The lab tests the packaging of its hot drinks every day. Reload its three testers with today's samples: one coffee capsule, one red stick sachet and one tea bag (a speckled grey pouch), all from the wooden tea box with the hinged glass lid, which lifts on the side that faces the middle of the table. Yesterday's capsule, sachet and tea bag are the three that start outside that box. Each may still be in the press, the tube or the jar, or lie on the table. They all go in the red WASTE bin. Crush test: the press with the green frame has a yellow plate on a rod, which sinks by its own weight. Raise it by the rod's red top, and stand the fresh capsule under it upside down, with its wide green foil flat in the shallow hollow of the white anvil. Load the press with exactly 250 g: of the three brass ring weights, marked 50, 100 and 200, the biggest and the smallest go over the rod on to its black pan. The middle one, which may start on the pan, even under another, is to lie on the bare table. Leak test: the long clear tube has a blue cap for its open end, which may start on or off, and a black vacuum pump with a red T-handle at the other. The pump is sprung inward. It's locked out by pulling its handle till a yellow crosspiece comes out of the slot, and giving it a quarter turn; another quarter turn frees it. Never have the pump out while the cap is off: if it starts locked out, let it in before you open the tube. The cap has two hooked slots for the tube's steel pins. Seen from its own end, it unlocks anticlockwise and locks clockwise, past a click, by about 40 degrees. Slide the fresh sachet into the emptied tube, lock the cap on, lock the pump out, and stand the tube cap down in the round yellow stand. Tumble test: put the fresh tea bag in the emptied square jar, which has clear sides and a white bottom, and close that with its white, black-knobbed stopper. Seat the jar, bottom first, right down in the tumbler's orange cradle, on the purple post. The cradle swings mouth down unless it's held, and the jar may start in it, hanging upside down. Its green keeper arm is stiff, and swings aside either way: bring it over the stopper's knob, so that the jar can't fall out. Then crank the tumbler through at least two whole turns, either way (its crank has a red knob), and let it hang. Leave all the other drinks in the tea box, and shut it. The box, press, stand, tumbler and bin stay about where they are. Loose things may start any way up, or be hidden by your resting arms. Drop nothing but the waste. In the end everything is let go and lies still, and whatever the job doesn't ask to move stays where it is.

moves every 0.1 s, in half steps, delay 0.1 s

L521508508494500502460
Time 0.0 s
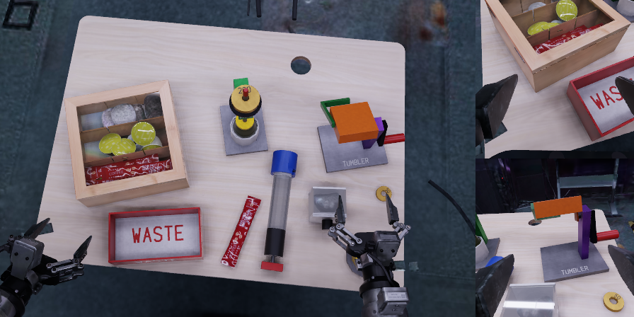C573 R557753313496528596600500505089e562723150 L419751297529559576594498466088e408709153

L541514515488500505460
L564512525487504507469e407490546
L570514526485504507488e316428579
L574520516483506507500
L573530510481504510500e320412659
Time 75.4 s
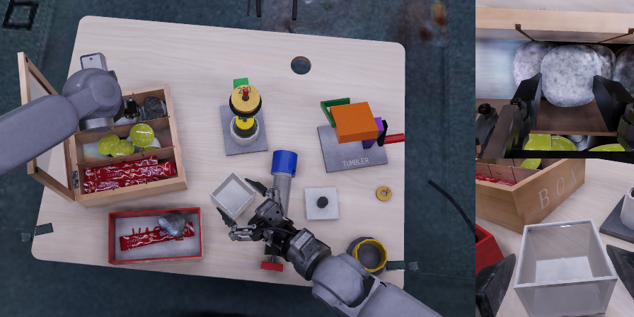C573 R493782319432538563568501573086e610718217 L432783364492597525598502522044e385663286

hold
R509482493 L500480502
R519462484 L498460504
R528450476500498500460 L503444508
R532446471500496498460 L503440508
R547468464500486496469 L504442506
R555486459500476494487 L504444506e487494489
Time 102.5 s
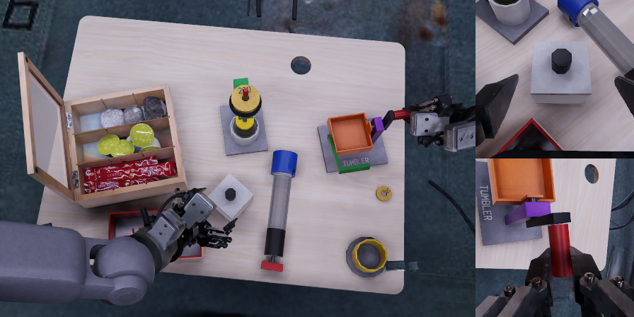C573 R582752354466584542486451586019e628678233 L489767312546571553574502433087e375668276

hold
hold
L505516512
L510534521500498500500
L512542523
L512540519
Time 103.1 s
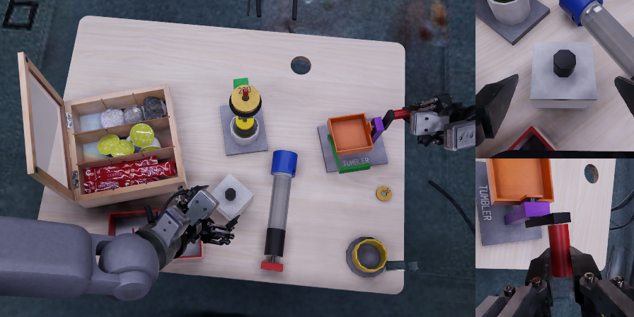C573 R582752355466584542486451586019e627678233 L491771315546571554575502434087e377670278

L507524511
L507518509e504520500
L509520507e506524500
L509524507
L506514505
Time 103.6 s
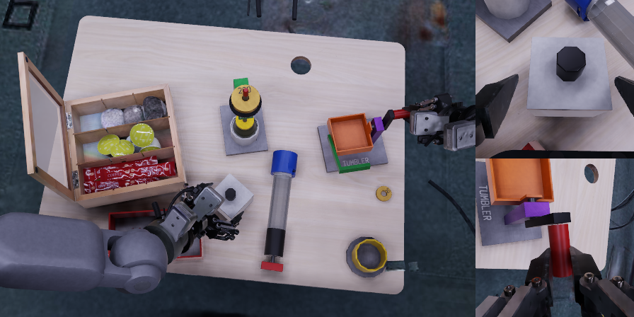C573 R582752355466584542487451586019e627678233 L493778318546571554575502434087e381675281

L504510506
L504510504
L506512504
L506510504
L506510504
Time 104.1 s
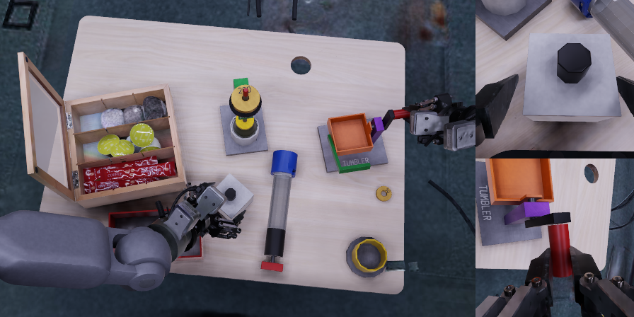C573 R582752355466584542487451586019e627678233 L494781319545571554575502434087e382677282

L504510504
L504506502
L502502502500500498460
L502500500500500498460
L500500500500500500460
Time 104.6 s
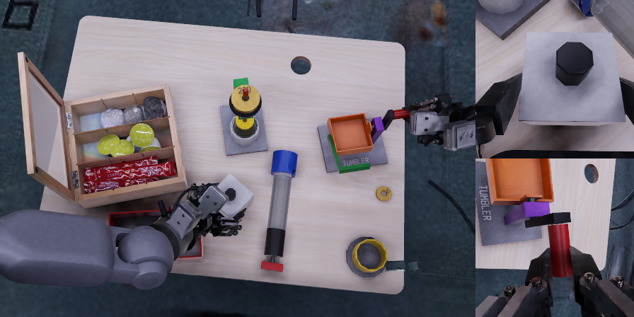C573 R582752355466584542487451586019e627678233 L495783319546571554575501434074e384678282

L500500500500498500460
L500500500500498500460
L500500498500500500460
hold
hold
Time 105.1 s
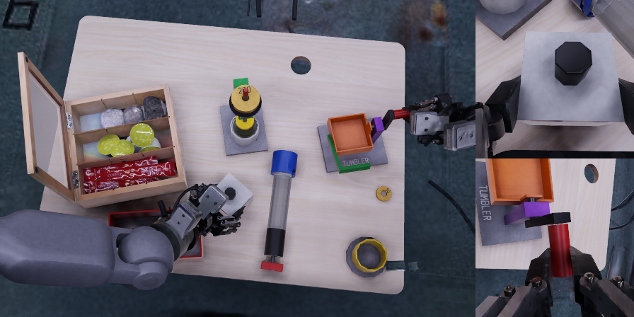C573 R582752355466584542487451586019e627678233 L494783320546571554575502434070e383678282

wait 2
L500474500
L500450500
L515424509502504498490
L525416512502508498490
L548408524506516500490e496472502
L565406533508524501490e509474511
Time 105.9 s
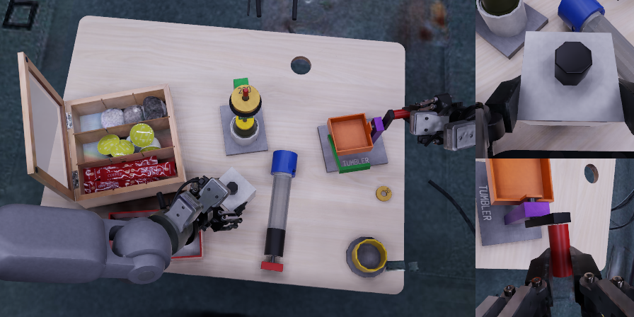C573 R582752355466584542487451586019e627678233 L497770320547572551572502431070e382671282

L582414542508526501490
L588424549508526503490
L580446548506522504490
L568462545506518502490e543492531
L562472541506516502490e542498527
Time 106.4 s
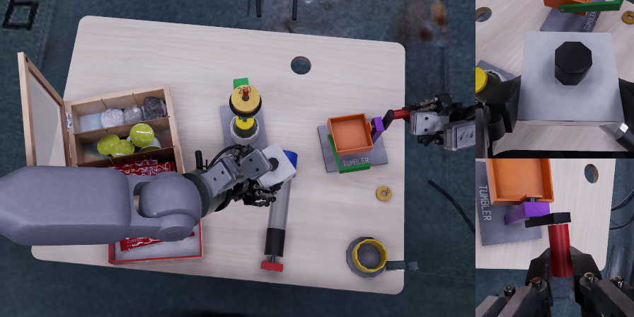C573 R582752355466584542487451586019e627678233 L516753328556571543554508416070e390664290

L540480529504508500490
L542480529504510500490
L555480530504514502490
L565472541506516502490
L541478531504510502490
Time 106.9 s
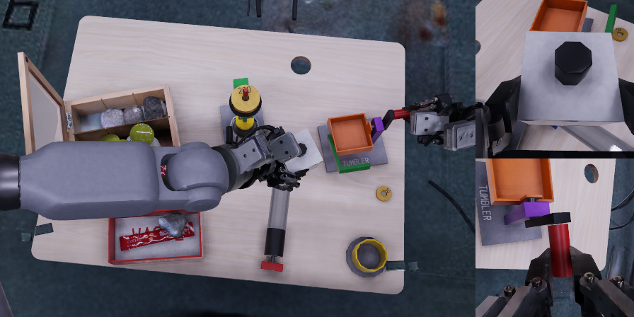C573 R582752355466584542487451586019e627678233 L530749334560571537543510410070e400662296

L541482533504508502490
L557484532504514502490
L569480539506518502490e568472525
L541486533504510502490e545472514
L533500531504508502490
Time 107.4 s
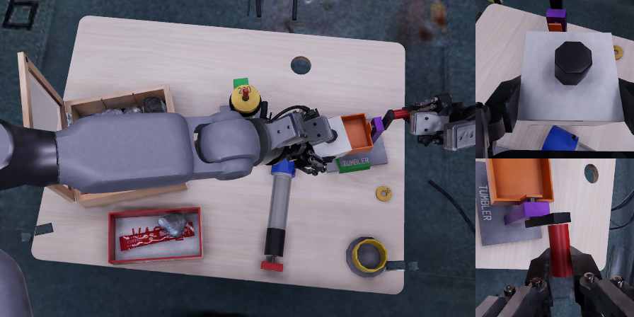C573 R582752355466584542487451586019e627678233 L543746340563572531531514406070e413659301

L538514527504510502490
L542514527504510500490
L532514522502508500490
L524510520502506500490
L515502513
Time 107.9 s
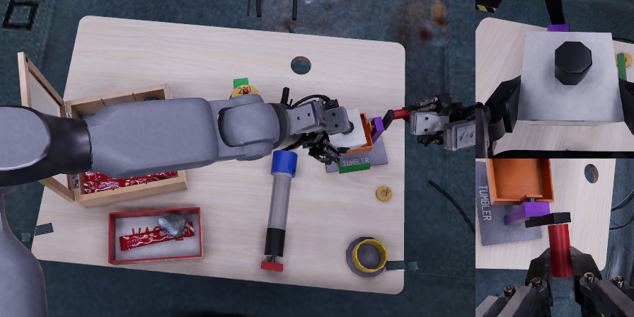C573 R582752355466584542487451586019e627678233 L551750345564572527522516404070e422658304

L513502511502502500490
L515504509
L517504507500504500490
L513504507
L513502509502502500490
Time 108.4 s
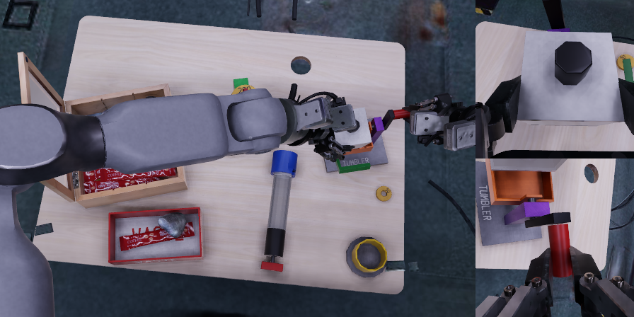C573 R582752355466584542487451586019e627678233 L554752347564572525519517403070e426659304

L513504507e506516502
L512504505502504498490e506518502
L510500505
L508496505
L506496502
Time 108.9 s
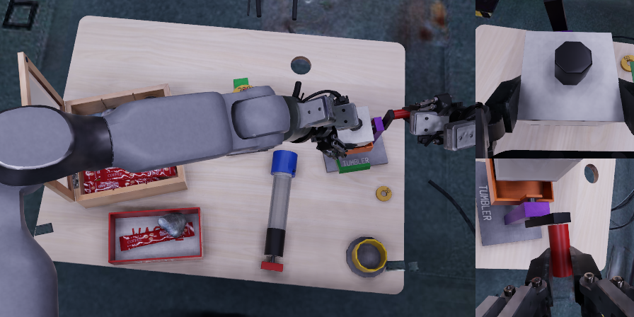C573 R582752355466584542487451586019e627678233 L556753348565572525517518403070e428661305

L506496500
L504496500
L504494500
L504494502
L504494502
L504494502
L504494502
L504494502
L504496502
L502496502
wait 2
L510502505498500502490
L519504509
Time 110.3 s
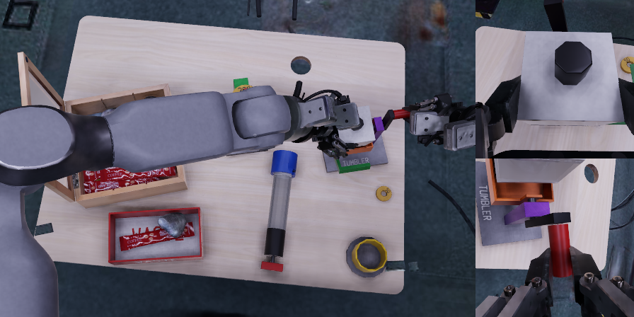C573 R582752355466584542487451586019e627678233 L556753348565572524517518403070e428662305

L519506511
L511514509496500500490
L506518504
L502520502e500526498
L502514494e496526498
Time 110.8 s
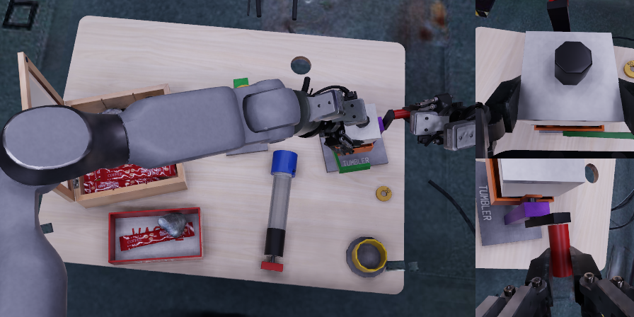C573 R582752355466584542487451586019e627678233 L559755350565573523516516403070e433663305

L503508488
L502504494492498497490
L500506498486500495490
L498508504481500493490
L498508504477500494490
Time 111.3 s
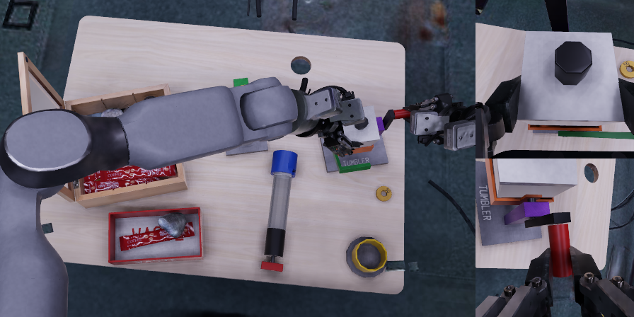C573 R582752355466584542487451586019e627678233 L559757349566573518517509402070e432667305

L498508504479498494490
L500508504483498493490e502530496
L500508502492500497490e500526496
L500508502
L500504500
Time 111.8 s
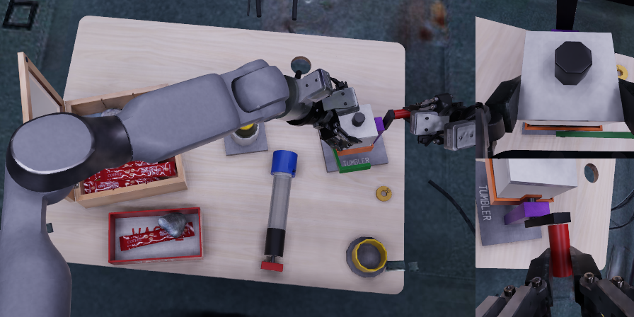C573 R582752355466584542487451586019e627678233 L559759350569572509517496402070e433672304

hold
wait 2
L500508498
L500512498
L500512498
L500512500
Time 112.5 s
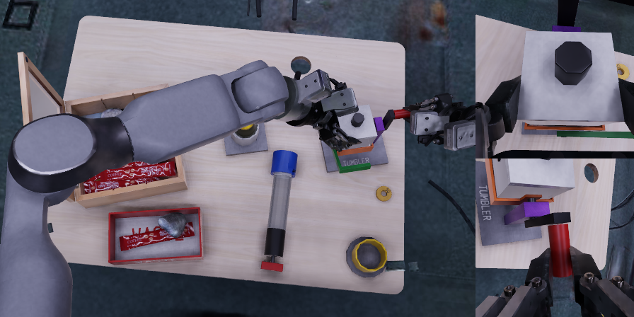C573 R582752355466584542487451586019e627678233 L559760350569572509517496402070e433673304

L500512500
L500512498
L500508498498500500517
L500504500500500500517e498512498
L500502502500500500514e496510498
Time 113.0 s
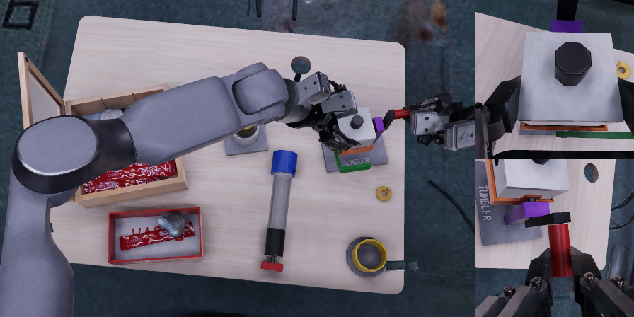C573 R582752355466584542487451586019e627678233 L559762350569571509517496402075e433674304

L496504498498498500505
L494506500
L496504498
L498504498
L498504498
L496504498
L496504498
L496504498
L496504500
L496504500
L498504500
L498504500
L498504500
L498504498
L498504498
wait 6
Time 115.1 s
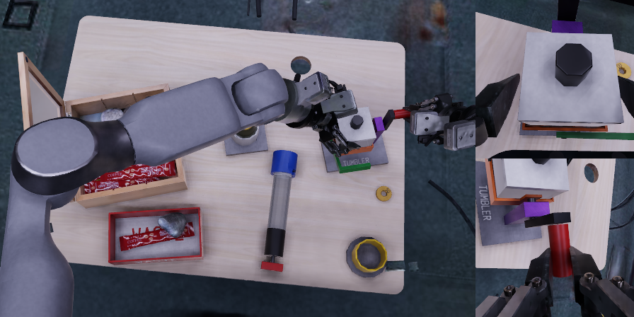C573 R582752355466584542487451586019e627678233 L559762350569571509518495402085e432675304

hold
L490478501
L482456501
L478432504
L478426498
L482442475502500498460
L486460455504498498460
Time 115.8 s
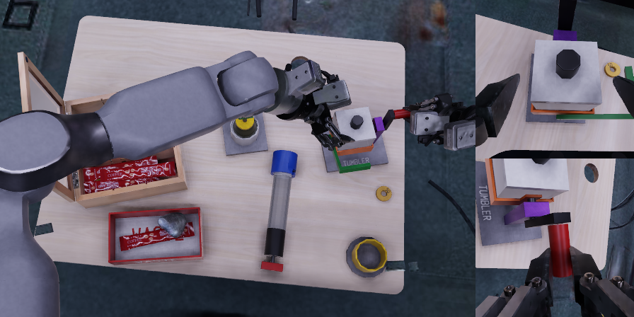C573 R582752355466584542487451586019e627678233 L553751350569572510519495402080e425669304

L492480428502498498460
L496486420504498496460
L495492418504498496460
L491508418502498496467
L490520423502498496484
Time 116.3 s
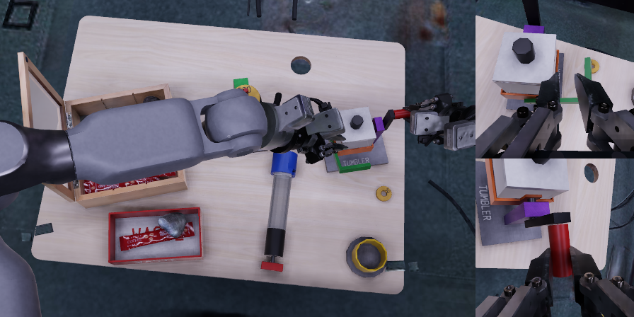C573 R582752355466584542487451586019e627678233 L550747335570570516524499403009e413669301

L488528425502496496500
L489538437502496496500e479520490
L490548449502496496500e487524491
L491558491502494498500
L498562520502494498500
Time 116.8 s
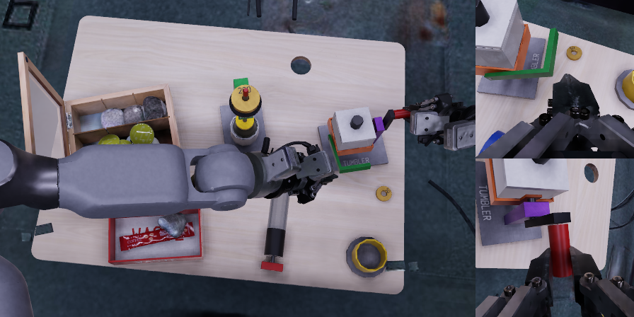C573 R582752355466584542487451586019e627678233 L547756322571567521528500404000e408675298

L500542528
L512534521
L528530520
L528528518e528530502
L523520516e522528500
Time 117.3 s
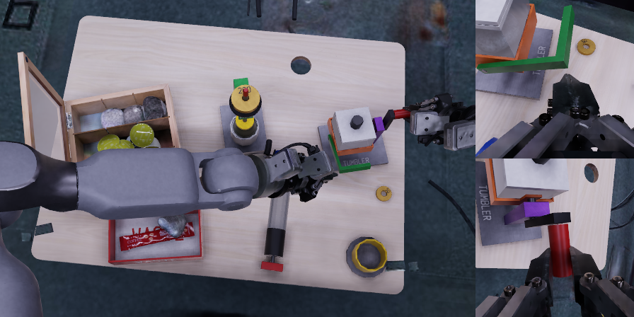C573 R582752355466584542487451586019e627678233 L549767327571566523530501405000e412681298

L513490517
L503464518
L500452524
L500450528
L501454532
